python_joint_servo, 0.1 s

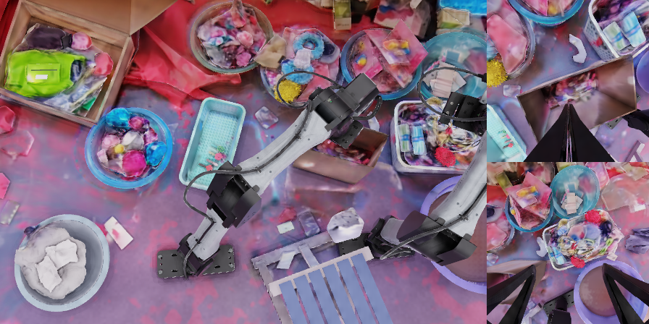R joints -38 78 98 -84 -7 -11, 233 -399 304, 42 -18 -89, -43 -90 -2, 98. L joints -55 115 118 -73 2 -10, 261 -136 205, 17 -30 -94, -71 -70 10, 3. Camera -104 140 1178, 30 -4 -95, -9 -100 1
right.servo_j([-0.672, 1.359, 1.715, -1.464, -0.117, -0.191])
right.gripper.move(0.098)
left.servo_j([-0.955, 2.011, 2.064, -1.271, 0.040, -0.179])
left.gripper.move(0.003)

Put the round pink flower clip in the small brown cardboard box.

left.servo_j([-0.961, 2.000, 2.095, -1.274, 0.030, -0.190])
left.gripper.move(0.000)
